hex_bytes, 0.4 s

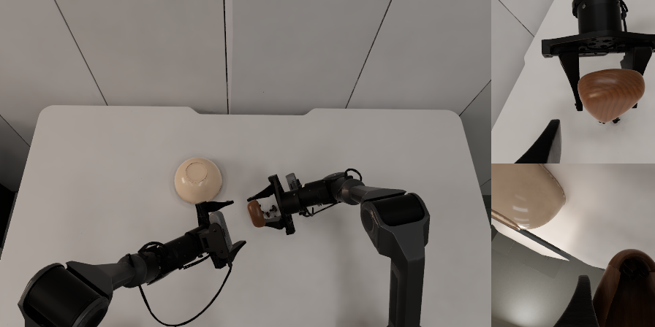R 46 954 313, -88 47 -8, 32 47 -82, 59. L -11 888 259, 72 47 51, 30 46 -84, 93. Camera 1043, 2 91 42, 100 -2 0

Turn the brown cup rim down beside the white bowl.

802802804810810809D118098088098027F88060FA
